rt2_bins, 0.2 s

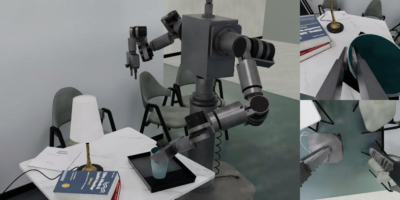R 292 -436 270, -3 1 -100, 2 -100 -1, 78. L 471 422 152, 40 -71 -58, -84 -54 7, 8. Camera 941 1681 905, -32 -88 -34, -94 34 0

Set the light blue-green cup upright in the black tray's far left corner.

0 128 128 128 128 128 128 1 128 129 127 128 128 129 255
